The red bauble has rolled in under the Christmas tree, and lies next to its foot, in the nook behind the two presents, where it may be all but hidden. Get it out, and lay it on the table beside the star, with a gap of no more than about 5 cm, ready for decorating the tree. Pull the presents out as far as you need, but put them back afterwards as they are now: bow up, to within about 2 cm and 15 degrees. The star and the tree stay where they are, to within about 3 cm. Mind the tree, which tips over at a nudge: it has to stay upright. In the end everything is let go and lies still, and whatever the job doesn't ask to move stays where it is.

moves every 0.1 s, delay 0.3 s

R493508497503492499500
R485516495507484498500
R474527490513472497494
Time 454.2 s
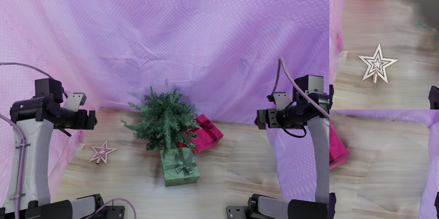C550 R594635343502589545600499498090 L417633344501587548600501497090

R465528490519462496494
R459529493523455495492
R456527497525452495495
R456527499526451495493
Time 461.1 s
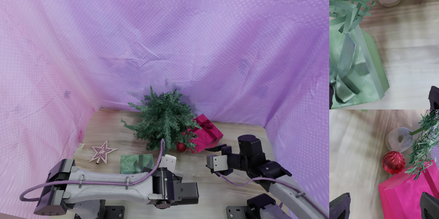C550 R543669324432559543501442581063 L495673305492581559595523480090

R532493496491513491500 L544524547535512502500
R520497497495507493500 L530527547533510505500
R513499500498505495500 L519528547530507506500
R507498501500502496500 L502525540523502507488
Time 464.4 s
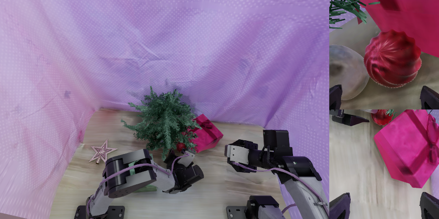C550 R560662323452572549516452586063 L510701345500539592585548480074

L512501501498503495500
L512502501498503495500
L512501501498503495500
L510501500498503496500
L507500500499502497500
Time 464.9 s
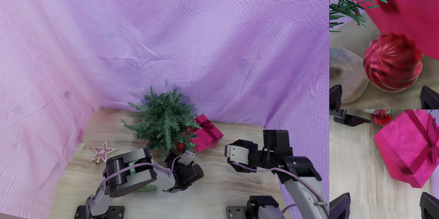C550 R560662323452572549516452586063 L511701345500539592585548479074

L504499500
L503499500
L501499500
L501498500
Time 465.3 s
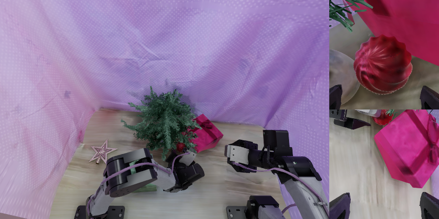C550 R560663323452572549516452586063 L513702345504541591586545476074

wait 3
L501498503
L502498507500501500500
L503499510
L502500513
L502501511
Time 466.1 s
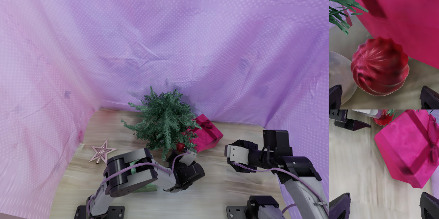C550 R560663323452572549516452586063 L514702345505541591586544476074

L501501508500500500500
L501501504
L501501502
hold
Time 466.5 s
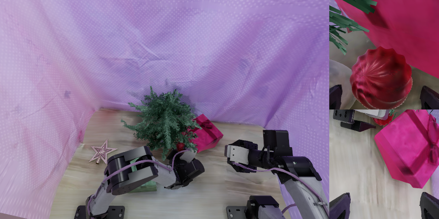C550 R560663323452572549516452586063 L514702349504541591586545476074

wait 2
L501500505
L502500507
L503500510
L503500510
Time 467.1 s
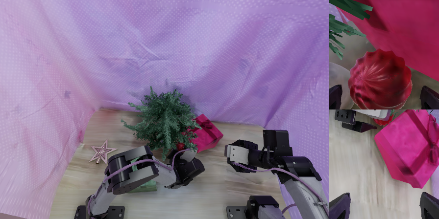C550 R560663323452572549516452586063 L515702349504541591586545476074

L502500508
L501500506
L501500503
hold
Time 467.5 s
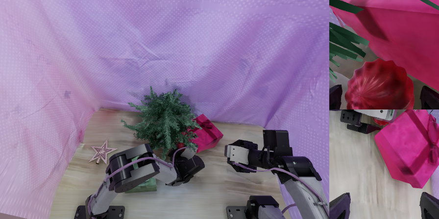C550 R560663323452572549516452586063 L515702353504541591586544477074

hold
hold
hold
L499502503
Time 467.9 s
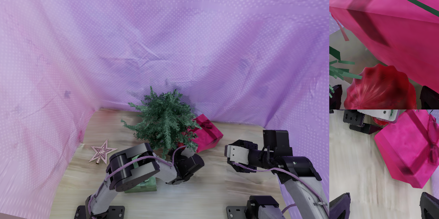C550 R560663323452572549516452586063 L515702353504541591586545476074

L498504505
L498503505
L498503503
L498503501
L499503500
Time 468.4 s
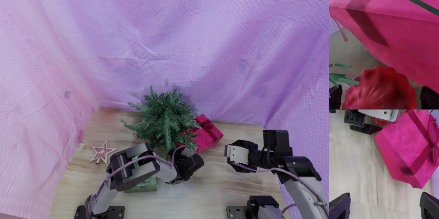C550 R560663323452572549516452586063 L515702355504540591587544476074

L499503500
L498503500499500501495
L498503500499500501495
L498502499499500501491
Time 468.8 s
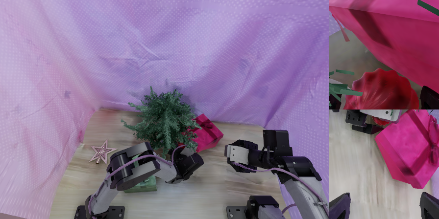C550 R560663323452572549516452586063 L515702355505540591587544476074

L498502499499500501491
L499501499500500501491
L499500499500500501491
L499500499500499501491
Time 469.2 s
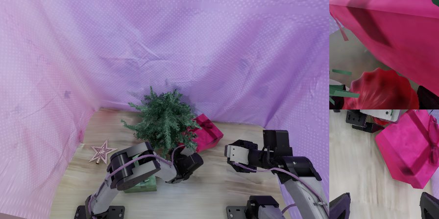C550 R560663323452572549516452586063 L515703355505541591587544476063

L499500499500499501491
L499500499500499501495
L499500499500500501495
L496500493500499500495
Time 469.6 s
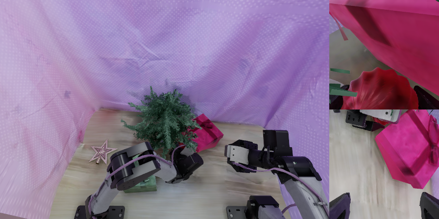C550 R560663323452572549516452586063 L515703355505541591586544476059

L493499486500498500506
L487499473500497500500
L481499461500496501500
L477499446498497504500
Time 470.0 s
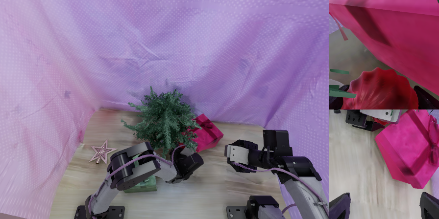C550 R560663323452572549516452586063 L515703355504541591587544477059

L475499439496498505500
L474490434491500506500
L473482432486500508500
L478466434482502506500
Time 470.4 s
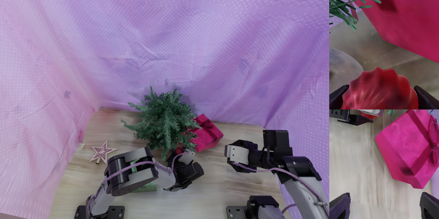C550 R560663323452572549516452586063 L511703341501541591586546478059

L485454436478503504500
L481446445474507502500
L472445452471510502500
L454447462469513503500
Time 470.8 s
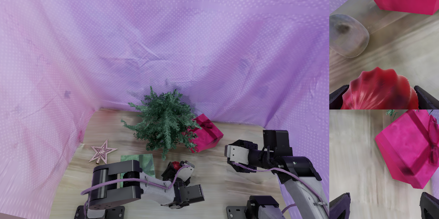C550 R560663323452572549516452586063 L506695321503554584581548466059

L446450468468515504500
L441458478471516503500
L440465486474515502500
L442476493484514500500
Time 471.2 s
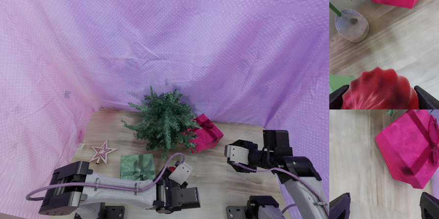C550 R560663323452572549516452586063 L499675309514574566578532447059

L444484497492513498500
L446496498496515497500
L448504500497517497500
L453506501498520496500
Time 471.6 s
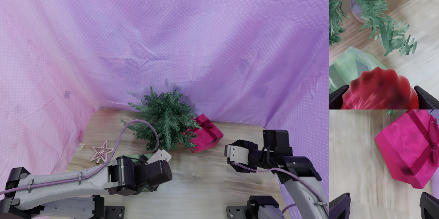C550 R560663323452572549516452586063 L480663310521584551575519436059

L459506500500523494500
L462504502503524493500
L464502505506524492500
L465504508509522493500
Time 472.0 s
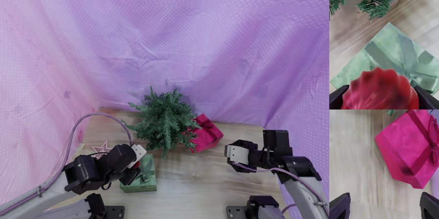C550 R560663323452572549516452586063 L459664315527584548573514433059

L468508510510521494500
L471518508511523496500
L472525509511522497500
L475536506511522498500
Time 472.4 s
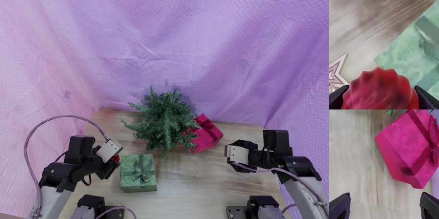C550 R560663323452572549516452586063 L438666320529581550575513435059

L478542505511520499500
L483541504511517499500
L485538503510514499500
L491527503509509497500
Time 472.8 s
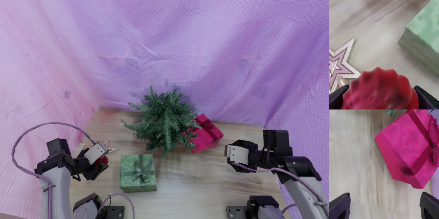C550 R560663323452572549516452586063 L425680321537582544570507429059

L496518502507505496500
L502506504507504497500
L504499505507503498500
L506496505507502498500
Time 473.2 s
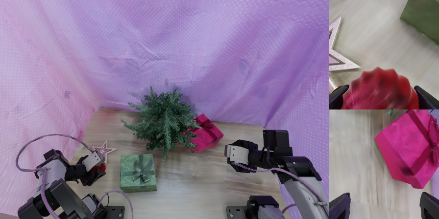C550 R560663323452572549516452586063 L420693319544581540565503424059

L507495504506501497500
L508495503506501496500
L508495503505501496500
L507496502505500497500
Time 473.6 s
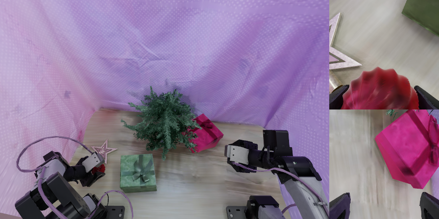C550 R560663323452572549516452586063 L419694320543581540563505423059

L504496502503500498500
L502497501
L500498501
hold
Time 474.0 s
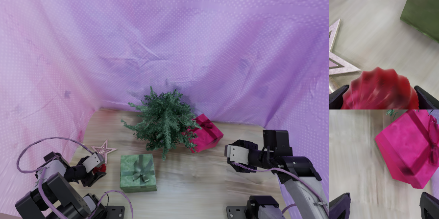C550 R560663323452572549516452586063 L421694320546578543563505423059

hold
hold
L500509500
L500519500
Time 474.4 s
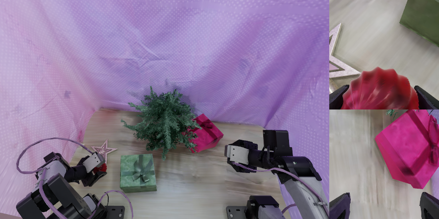C550 R560663323452572549516452586063 L421693321546577544563506423059

L500527500
L500530501
L497522503
L496516504502500503500
L496509504502500503500
L498506503
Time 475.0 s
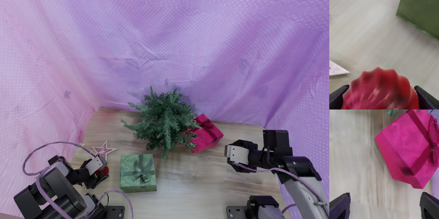C550 R560663323452572549516452586063 L423701320548577542563503423059

L499504501500500501524
L500504500500500500524
L501504499499500500515
L502504499
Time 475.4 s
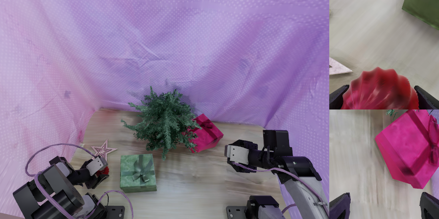C550 R560663323452572549516452586063 L421703321546577544563507423068

L501503499
L501502499
L504493494496500497500
L508485488494500495500
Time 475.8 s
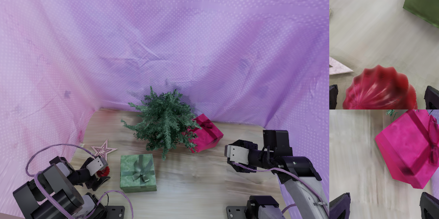C550 R560663323452572549516452586063 L421703321546577544563507423082

L510472489493506498500
L510461494493513502500
L516465491494522505500
L525475484493530506500
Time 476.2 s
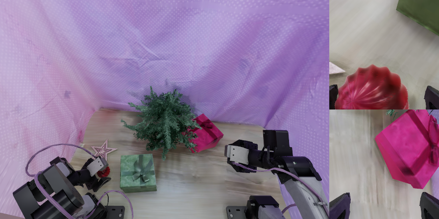C550 R560663323452572549516452586063 L423701319549577541563501422082

L532490474492532505500
L532496471492533505500
L526500478495528505496
L521503486498524505500
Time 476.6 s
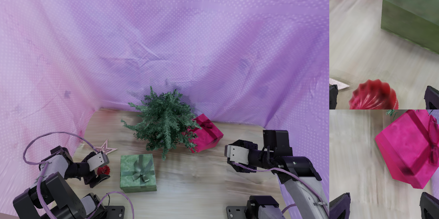C550 R560663323452572549516452586063 L429692318554580526541502409082

L514505491499517504493
L510506493499512502495
L505506495499507502500
L502504496499505502500
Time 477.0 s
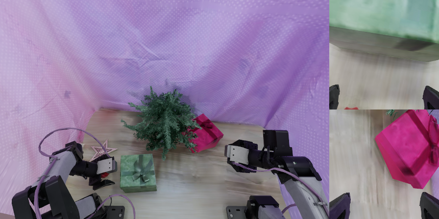C550 R560663323452572549516452586063 L437693313556582509516500401077

L500502497499503502500
L499501497499502502500
L499501497499502502500
L499501497499502502500
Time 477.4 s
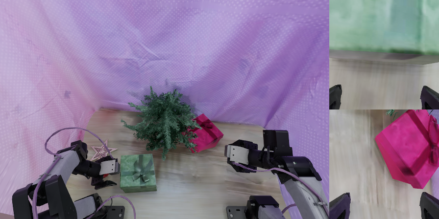C550 R560663323452572549516452586063 L439694312557582506512499401075

L499501497
L499501498
L499500498
hold
hold
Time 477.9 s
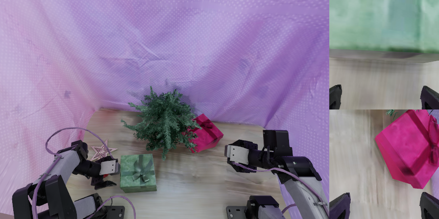C550 R560663323452572549516452586063 L438694312555583505511499401075

hold
hold
hold
hold
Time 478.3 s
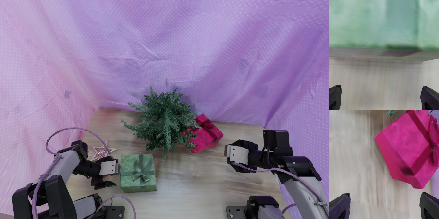C550 R560663323452572549516452586063 L438694312555583505510499400075

hold
hold
hold
L505501506501498499500
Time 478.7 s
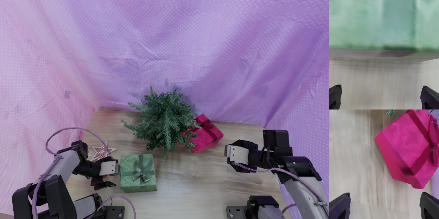C550 R560663323452572549516452586063 L438694311555583504510498400075

L510502510502496497500
L519503514502494496500
L527504516503492494500
L534501518505490492500
L536498522507487491500
L541494525511488489500
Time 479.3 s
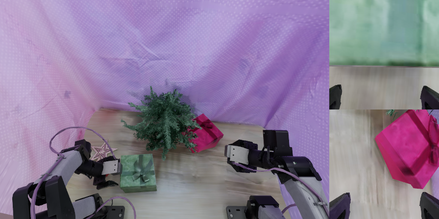C550 R560663323452572549516452586063 L443695312556583504510498401075

L545491528514489488500
L549489526515491486500
L550488525516493485500
L544489521513495486500
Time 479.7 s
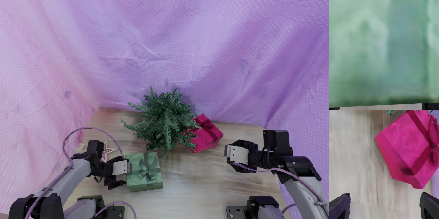C550 R560663323452572549516452586063 L455697314560579512514504401075

L537490519512497488500
L526492515509498492500
L519496510507499494500
L511496509506499496500
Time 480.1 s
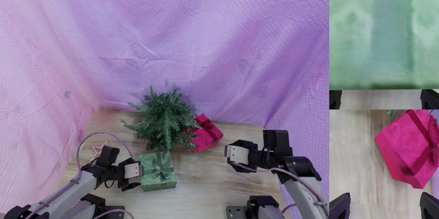C550 R560663323452572549516452586063 L468697314567572516514509401075

L507496509505498497500
L505494510505498497500
L505494510505499497500
L504494510505499497500
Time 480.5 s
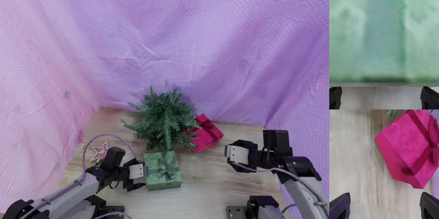C550 R560663323452572549516452586063 L472698314569570517514510401075

L504494509505499497500
L504494509505499497500
L503495507504499498500
L502496505503500498500
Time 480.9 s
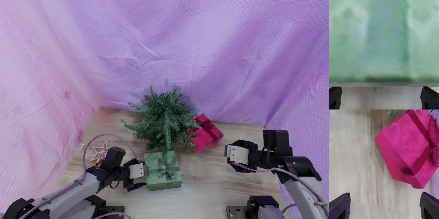C550 R560663323452572549516452586063 L472697314570570518514511402075

L501498502
hold
hold
hold
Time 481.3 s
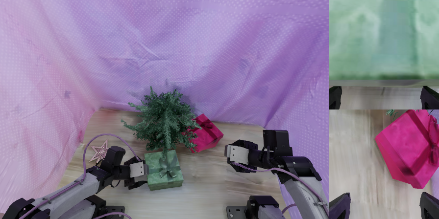C550 R560663323452572549516452586063 L473696316571567521516514402075

hold
L509494508504497497500
L517488518509494494500
L529486521512494490500
L535485523513494488500
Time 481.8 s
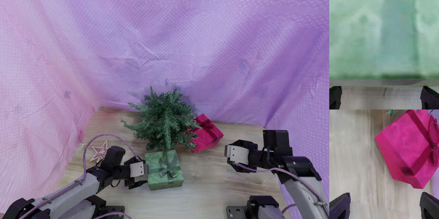C550 R560663323452572549516452586063 L473696317571567522516515402075

L535489519511496489500
L534490517510497491500
L528493514508497494500
L522496510505498496500
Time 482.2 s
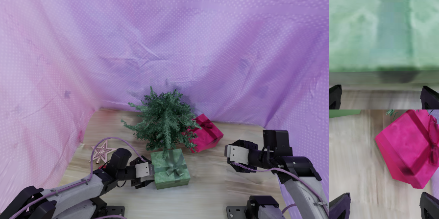C550 R560663323452572549516452586063 L483696318576560525517519403075

L513496509504498498500
L507495508503498499500
L493492505503498499500
L480490501502498499500
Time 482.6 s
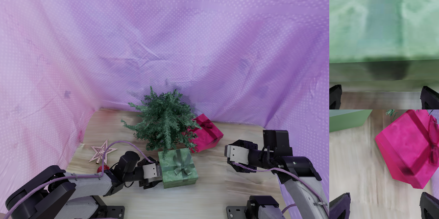C550 R560663323452572549516452586063 L489698318578558526516521404075

L461480495498496503500
L447475488492494509500
L446472480484493515500
L450475475476493519500
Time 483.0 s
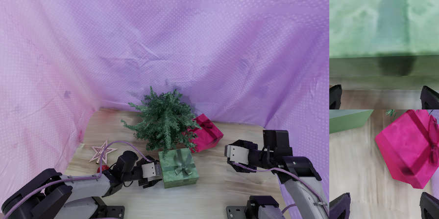C550 R560663323452572549516452586063 L485693320578554531521524405075

L460487471473494519500
L466499469474495517500
L477508472480498512500
L484510480487498509500
